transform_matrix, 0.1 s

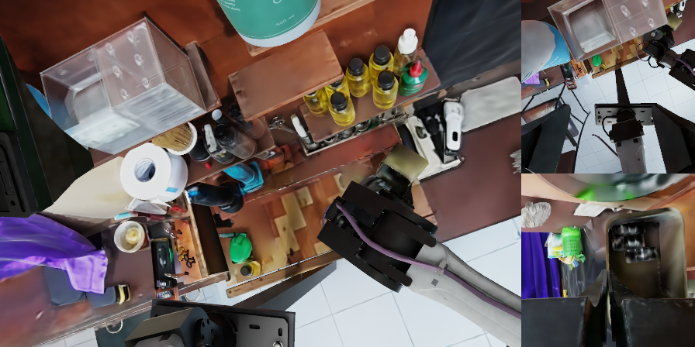R 254 -41 99, 48 -28 -83, 63 77 11, 1. L 196 278 827, 47 0 -88, -1 -100 0, 87. Camera 147 20 1070, 14 28 -95, 4 -96 -27
right matrix: -0.607 0.629 0.485 0.254 0.576 0.769 -0.277 -0.041 -0.547 0.111 -0.829 0.099; gripper: 0.001
left matrix: 0.882 -0.008 0.471 0.196 -0.009 -1.000 0.000 0.278 0.471 -0.004 -0.882 0.827; gripper: 0.087

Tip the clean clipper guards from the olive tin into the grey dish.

right matrix: -0.623 0.618 0.478 0.245 0.515 0.785 -0.344 -0.066 -0.589 0.032 -0.808 0.099; gripper: 0.000
left matrix: 0.882 -0.008 0.471 0.196 -0.009 -1.000 -0.001 0.278 0.471 -0.004 -0.882 0.827
